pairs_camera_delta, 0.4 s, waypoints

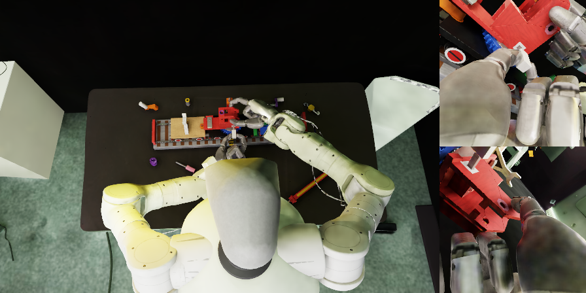R 46 -116 1229, -93 17 32, 6 94 -34, 37, tips -34 -73 201, -31 -119 201, -15 -76 99, 4 -80 92, 22 -87 79. L 54 -42 1269, -2 -99 16, 100 -3 -3, 14, tips -31 92 191, -30 114 190, -12 79 97, 5 80 91, 24 86 80. Camera 1301, -1 -32 -95

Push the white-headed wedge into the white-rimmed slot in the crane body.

R: position x=+0 y=+0 z=+0 grip=-11 thumb thumb_x=+0 thumb_y=+1 thumb_z=+0 index index_x=+0 index_y=+0 index_z=+0 middle middle_x=+0 middle_y=+0 middle_z=+0 ring ring_x=+0 ring_y=+0 ring_z=+0 | L: position x=+0 y=-6 z=+2 grip=-13 thumb thumb_x=+0 thumb_y=+0 thumb_z=+0 middle middle_x=+0 middle_y=+0 middle_z=+0
